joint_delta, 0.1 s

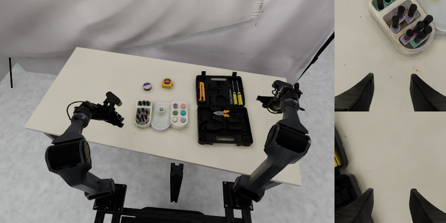R joints -23 105 -75 -1 45 1, 380 -477 136, 33 -18 -93, -46 -89 0, 40. L joints 17 90 -50 -37 42 79, 334 262 139, 36 -32 -88, -66 -75 0, 39. Camera -132 15 962, 51 1 -86, 0 -100 -2

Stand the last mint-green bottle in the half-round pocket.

done
